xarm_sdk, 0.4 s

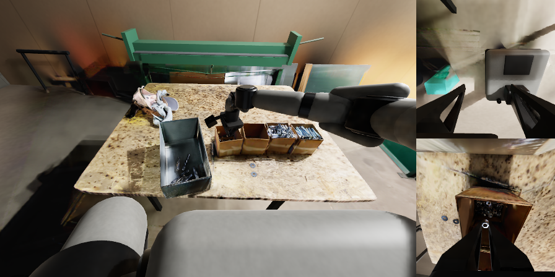R 537 -39 108, -2 0 -100, 96 26 -2, 12. L 167 234 -341, 14 0 -99, 0 -100 0, 89. Base. Camera 63 60 564, 70 -1 -71, -1 -100 0
right.set_servo_cartesian([537.0, -39.1, 107.8, -178.9, 0.0, 105.4])
right.set_gripper_position(118)
left.set_servo_cartesian([166.8, 233.7, -341.1, 179.8, -8.2, 0.1])
left.set_gripper_position(842)
base.move(0.0, 0.0, 0.0)

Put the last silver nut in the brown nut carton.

right.set_servo_cartesian([539.8, -35.8, 53.4, -178.6, -0.1, 99.4])
right.set_gripper_position(0)
left.set_servo_cartesian([167.0, 233.7, -341.3, 179.8, -8.3, 0.1])
